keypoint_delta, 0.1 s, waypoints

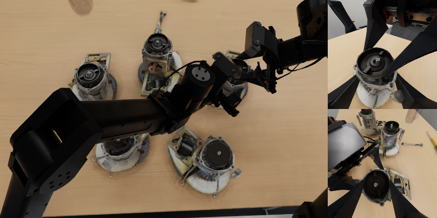R 195 573 376, -72 68 11, 17 3 98, 54. L 177 616 367, 73 36 58, 62 0 -78, 69. Camera 709, 1 91 42, 100 -1 0

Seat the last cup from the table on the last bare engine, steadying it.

R499499500496498485500497517 L500500501490500510511500486
